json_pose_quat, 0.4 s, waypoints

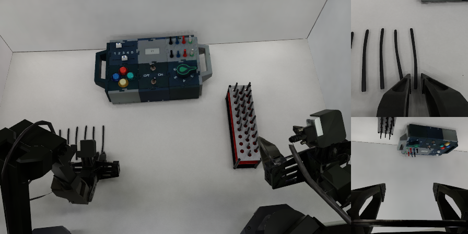R 168 -247 385, 79 22 -57, -23 97 6, 71. L 301 188 14, 75 -7 -66, -10 -100 0, 13. Camera -31 -39 931, 43 -2 -90, -9 -100 -2
{"right": {"position": [0.168, -0.247, 0.385], "rotation": [0.456, -0.089, 0.882, 0.080], "gripper": 0.071}, "left": {"position": [0.301, 0.188, 0.014], "rotation": [0.019, 0.910, -0.044, 0.411], "gripper": 0.013}}

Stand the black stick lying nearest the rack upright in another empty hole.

{"right": {"position": [0.168, -0.247, 0.386], "rotation": [0.456, -0.089, 0.882, 0.081]}, "left": {"position": [0.299, 0.186, 0.015], "rotation": [0.021, 0.913, -0.048, 0.405], "gripper": 0.000}}
